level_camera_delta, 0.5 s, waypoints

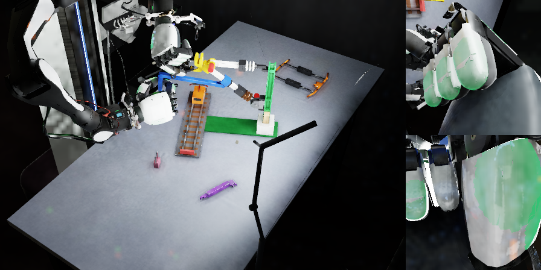R -129 885 1139, 15 -43 89, -99 -6 13, 12, tips 34 90 71, 35 53 75, 22 75 8, 38 73 -4, 53 71 -16. L -60 834 1125, 16 99 3, -16 6 -99, 12, tips 28 -92 77, 26 -53 78, 19 -74 16, 36 -73 4, 52 -73 -7. Camera 1044, 0 70 71, 100 0 0

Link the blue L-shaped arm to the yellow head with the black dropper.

R501500499500500500488t500500500i500500500 L498501501501500501514t500497501i500503501
